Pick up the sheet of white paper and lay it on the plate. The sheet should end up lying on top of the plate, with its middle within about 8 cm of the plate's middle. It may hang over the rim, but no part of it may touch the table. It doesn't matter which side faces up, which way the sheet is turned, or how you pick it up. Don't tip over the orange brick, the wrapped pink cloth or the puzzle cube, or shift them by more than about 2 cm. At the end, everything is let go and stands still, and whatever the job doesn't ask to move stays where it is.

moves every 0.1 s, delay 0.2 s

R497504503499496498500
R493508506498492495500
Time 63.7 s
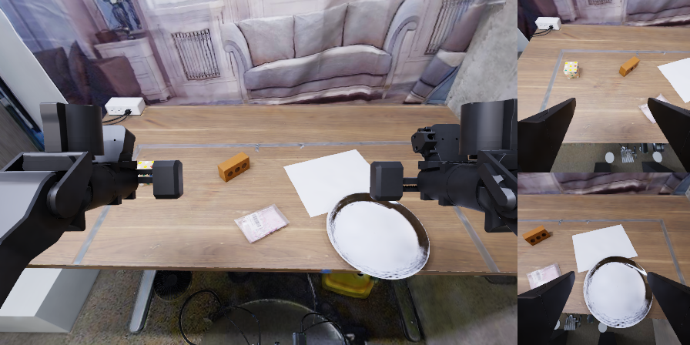C546 R566593333498566575600502500086 L444593336503566575600499497087

R487517511496484491492
R484521515495479489492
R482525517493475487494
R481526518493475486500
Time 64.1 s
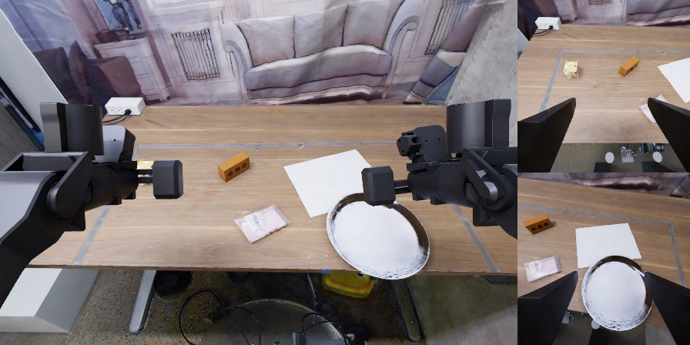C546 R562600337491571570598493520076 L444593336503566575600499497087

R481528517493474486491
R481528517494474486500
R482528516494474486490
R482528516493474486500
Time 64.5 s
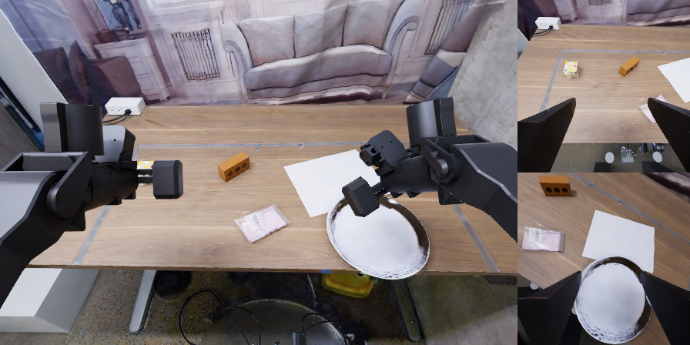C546 R555611344482580557581479554062 L444593336503566575600499497087

R483529516493474486490
R484530515493474486500
R485530515494474486490
R486531514493474486500
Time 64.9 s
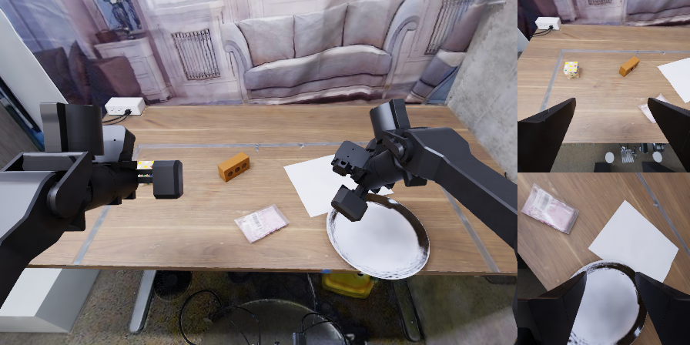C546 R548623351480589541552474581049 L444593336503566575600499497087

R488532514493474486491
R489533513493474486500
R491535511493474486490
R492535511494474486500
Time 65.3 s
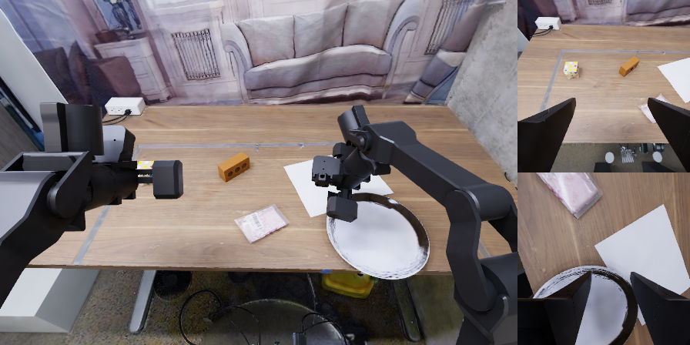C546 R542636356484595525514477596038 L444593336503566575600499497087

R495529508495478488492
R497525506495482490500
R499516503497488493500
R500511502498492496500
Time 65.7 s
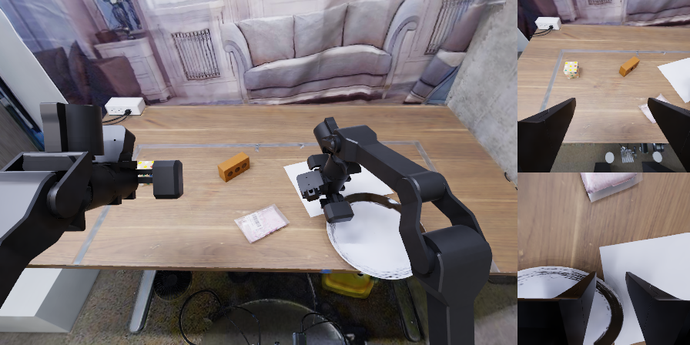C546 R540648359494599514479486597028 L444593336503566575600499497087

R500505501499497498500
R501502501
hold
hold
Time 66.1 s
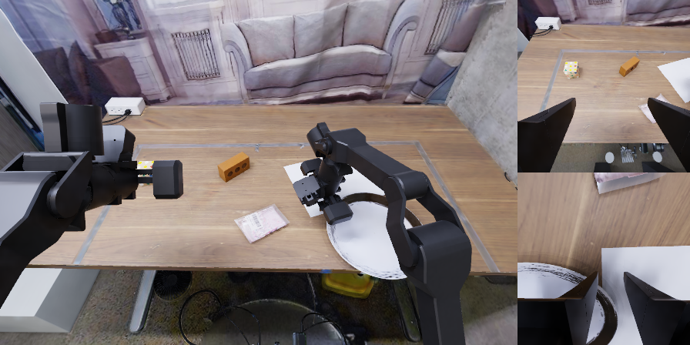C546 R540651360497599511472489595030 L444593336503566575600499497087

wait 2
R500502499
R499503500
R499505499
R499504500
R499505499500500501500
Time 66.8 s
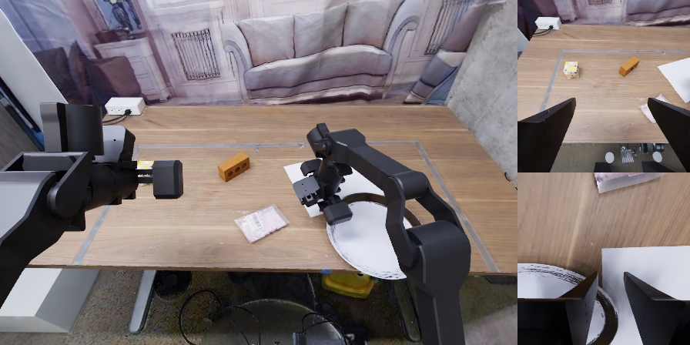C546 R539652360497599511472488595030 L444593336503566575600499497087

R499504499
R499505499
R499504500
R499504500
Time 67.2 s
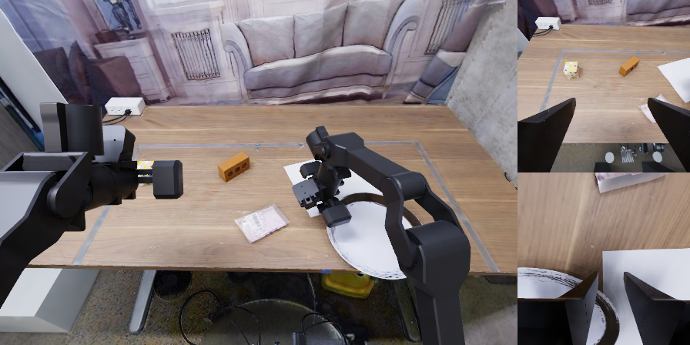C546 R539654359496599511472488595030 L444593336503566575600499497087

R499504500
R499504499
R499505499500500500500
R499504500
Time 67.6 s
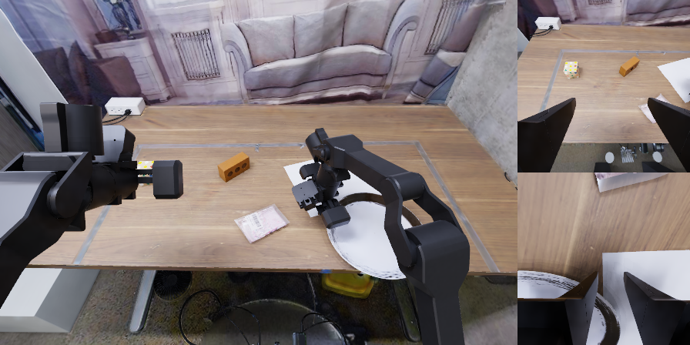C546 R539656359496599511472488595030 L444593336503566575600499497087

R499504500501499501500
R500504501
R500505501
R500504501
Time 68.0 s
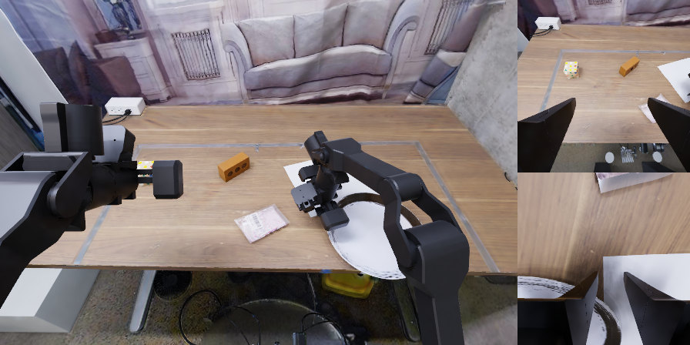C546 R538658359495599512472487595030 L444593336503566575600499497087

R500505500
R500505500
R500504500
R500503500
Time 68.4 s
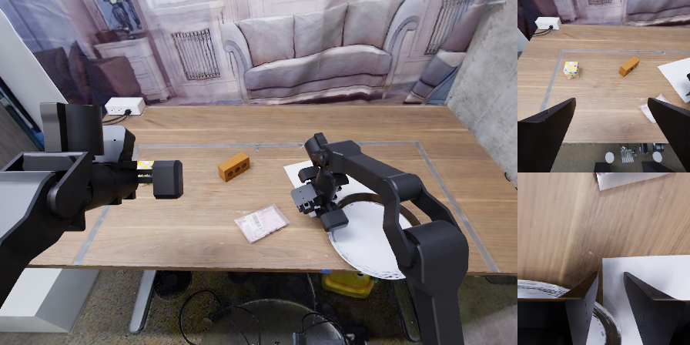C546 R538659360495599512472487595030 L444593336503566575600499497087

R500504501
R500505501
R500505500
R500500500
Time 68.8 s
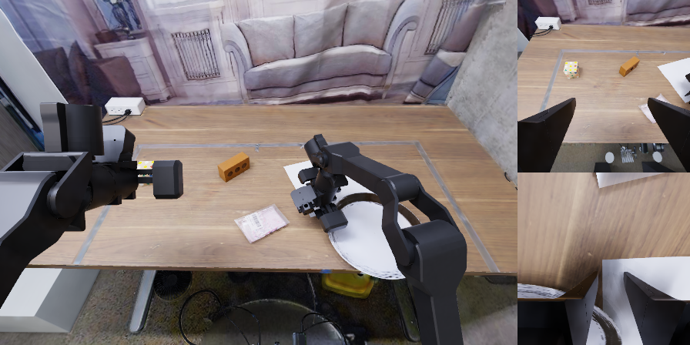C546 R538660360495599512472487595030 L444593336503566575600499497087

R500500500
R500500500
hold
R500501500500500500485
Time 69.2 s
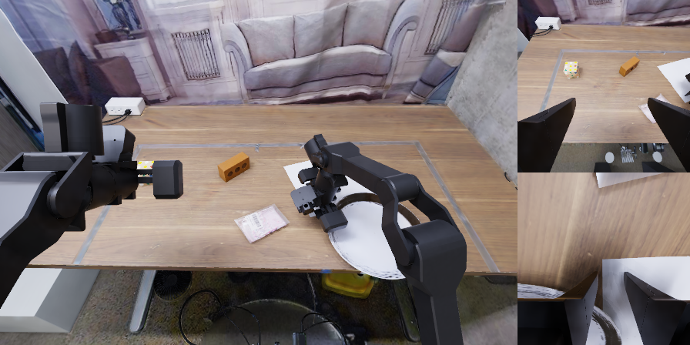C546 R538660360495599512472487595030 L444593336503566575600499497087

R500503500500500500485
R500503500500500500479
R500503500500500500490
R500502499500500500494
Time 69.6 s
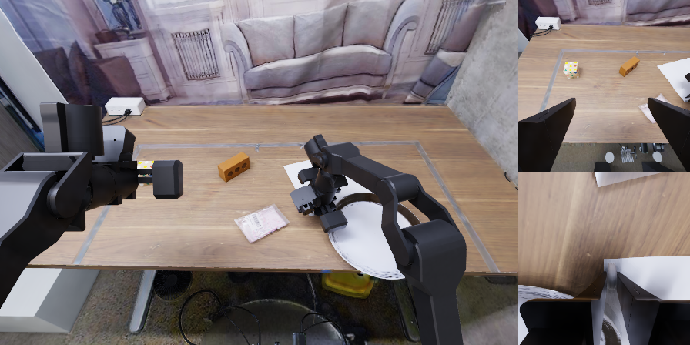C546 R538660360495599513472486595007 L444593336503566575600499497087

R500502499500500500494
R500502499500500500494
R500502499
hold
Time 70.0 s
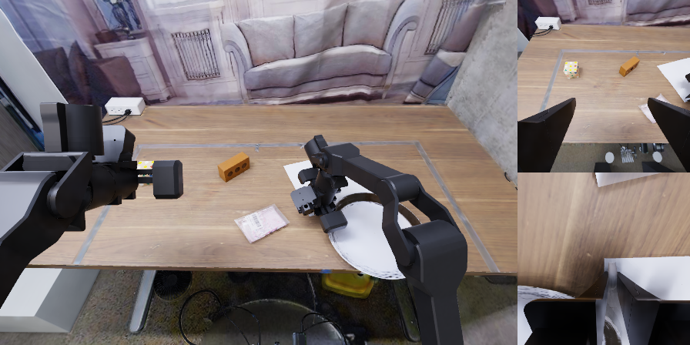C546 R538660360495599513472486595007 L444593336503566575600499497087

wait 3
R500497500
R500493500502500501494
R498495506506500502494
R497497511509500503494
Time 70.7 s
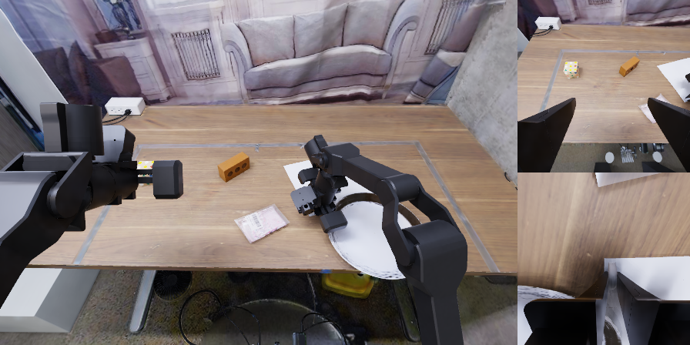C546 R538660360495599513472486595007 L444593336503566575600499497087

R494492521515500505494
R491487527520500506494
R493476522517500503494
R496468513510500499494
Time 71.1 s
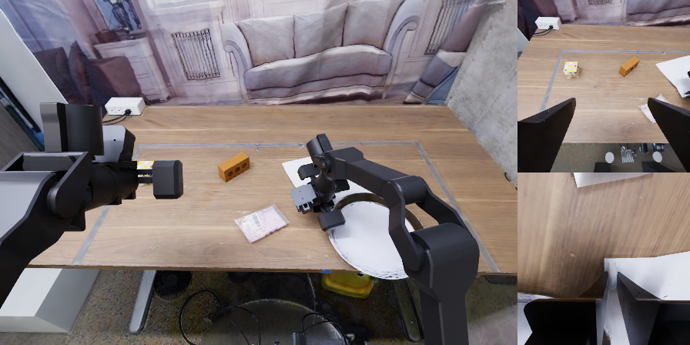C546 R536656369489593536473462589007 L444593336503566575600499497087

R498462505505500495494
R501462502503500492494
R501467501503500493494
R501473499502500494494
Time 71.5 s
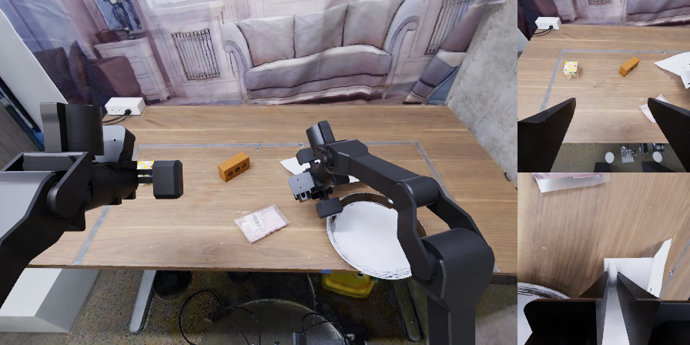C546 R535644371494591542471458586007 L444593336503566575600499497087

R501482499501500496494
R501488499
R500494500
R500497500
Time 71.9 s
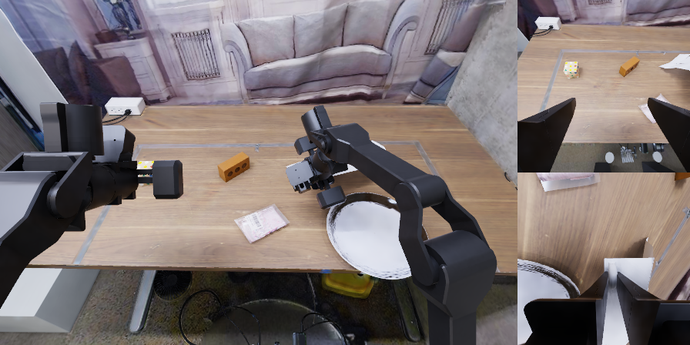C546 R535636371499590543469459586007 L444593336503566575600499497087

hold
hold
hold
R502499493
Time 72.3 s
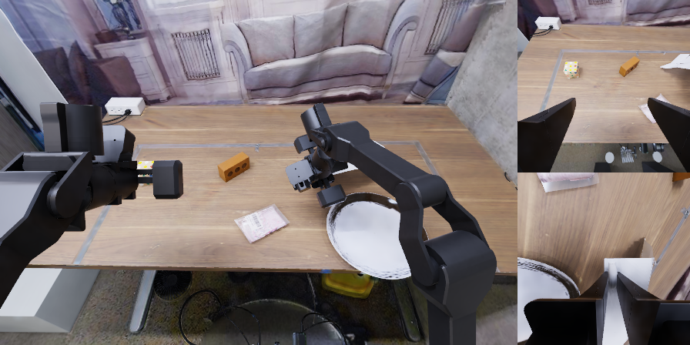C546 R535636371499590543468459586007 L444593336503566575600499497087

R504499485
R510499472498500498494
R512499463496500498494
R514501457494501498494
R515503455494501498494
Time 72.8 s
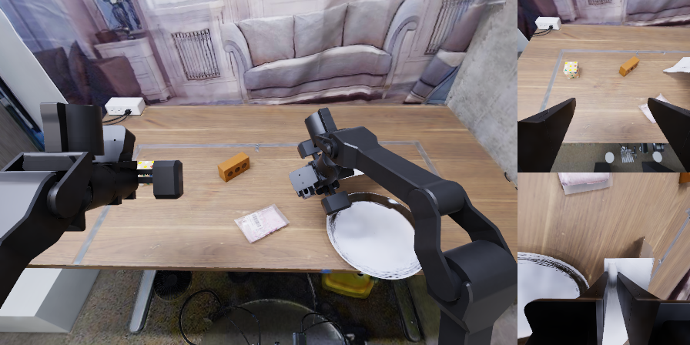C546 R538635361501591541468461586006 L444593336503566575600499497087

R515505455494501498494
R515507455494501498494
R514511455493501499494
R514512455492501501494
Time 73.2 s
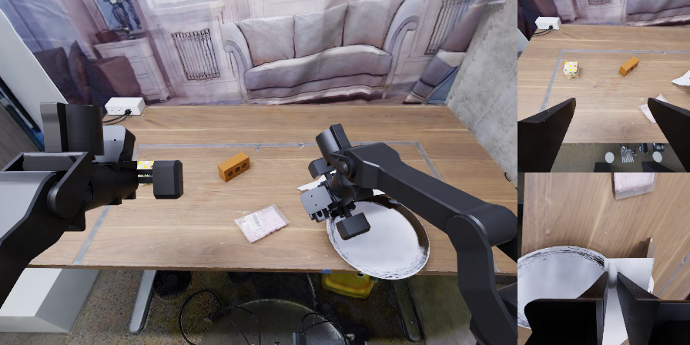C546 R544636343503594533468470590006 L444593336503566575600499497087

R514516456492501503494
R513518457492501503494
R512523459491501503494
R512526461491501504494
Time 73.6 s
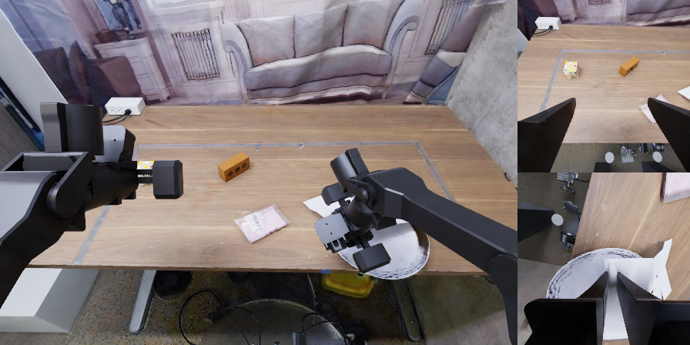C546 R549642323501598521470480593006 L444593336503566575600499497087

R509525469493500503494
R507522477494500503494
R504515486496500502494
R503511491
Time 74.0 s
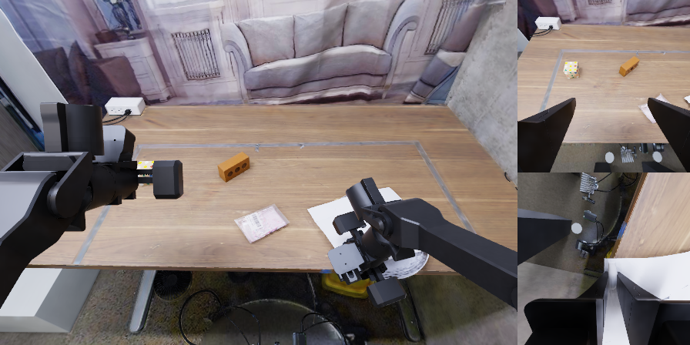C546 R552652311497599512472487595006 L444593336503566575600499497087

R501505496
R500502499
hold
hold
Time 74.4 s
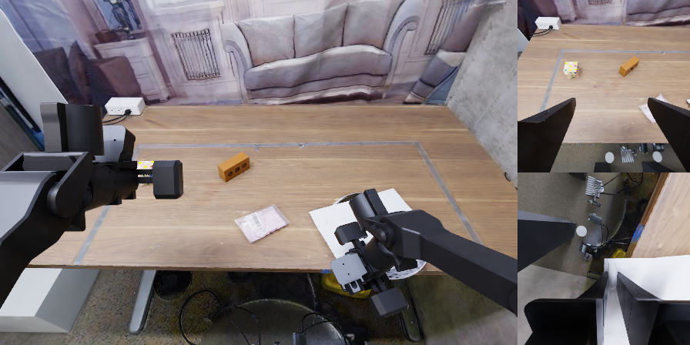C546 R553654310496599511472488595006 L444593336503566575600499497087

R500500500499500500525
R500500500499500500525
R500500500500500500521
hold
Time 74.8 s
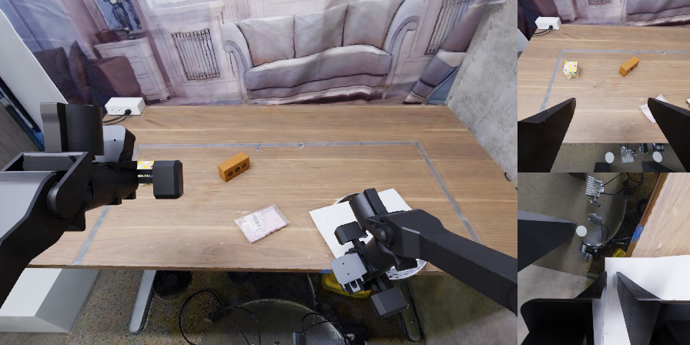C546 R553654310496599511472489595031 L444593336503566575600499497087

hold
hold
hold
hold
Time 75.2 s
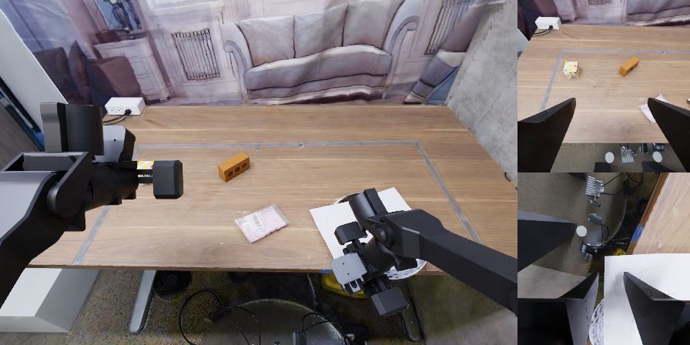C546 R553654310496599511472488595029 L444593336503566575600499497087

R500492500
R500483500
R500468501
R501458501
R500451500
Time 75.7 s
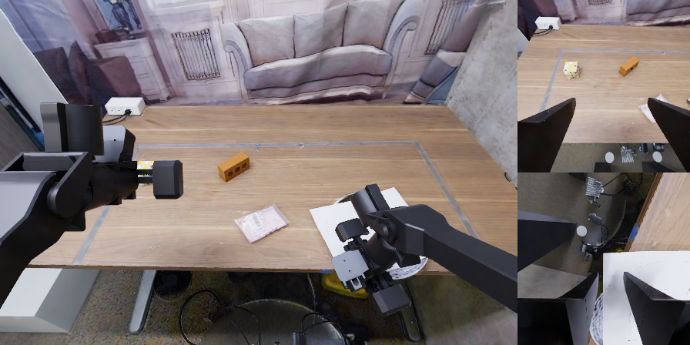C546 R553647310496599510472489595029 L444593336503566575600499497087

R500449500
R500457500
R500464501
R500477500
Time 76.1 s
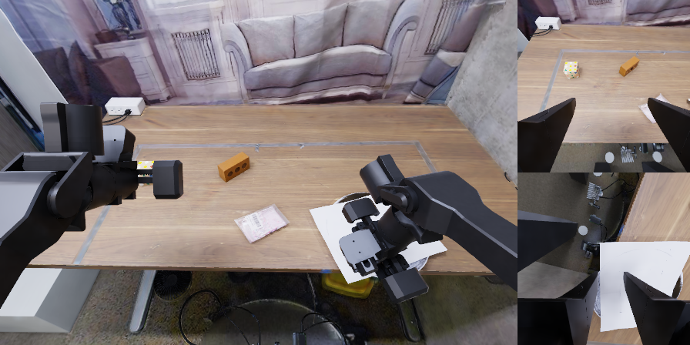C546 R553628310496599511472488595029 L444593336503566575600499497087

R500484500
R500493500
R500498501
hold
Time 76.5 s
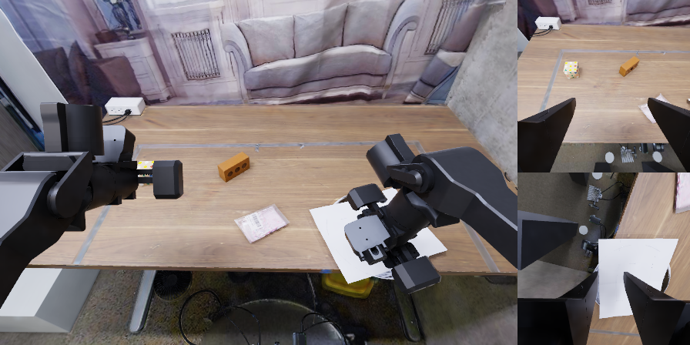C546 R553621310496599511472488595029 L444593336503566575600499497087

hold
hold
hold
hold
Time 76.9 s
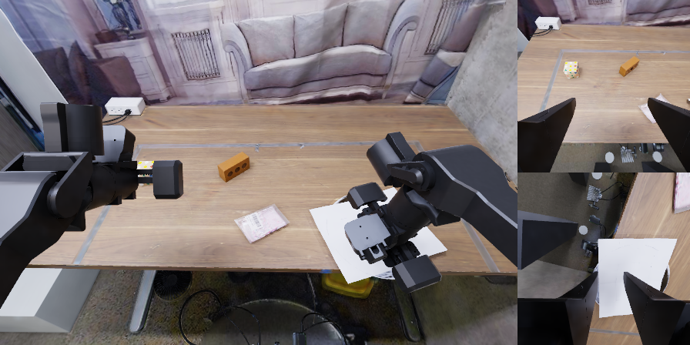C546 R553621310496599511472488595029 L444593336503566575600499497087

hold
hold
hold
hold
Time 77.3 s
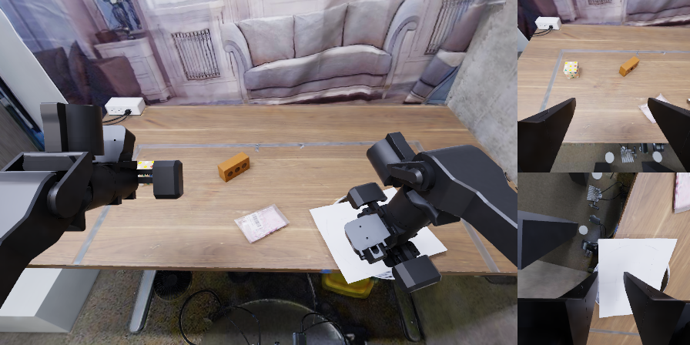C546 R553621310496599511472488595029 L444593336503566575600499497087

hold
hold
hold
hold
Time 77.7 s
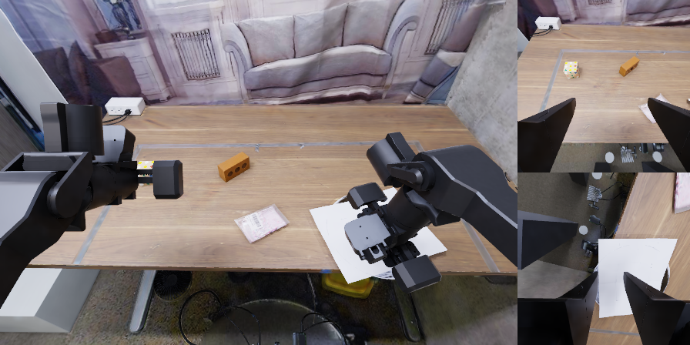C546 R553621310496599511472488595029 L444593336503566575600499497087

done
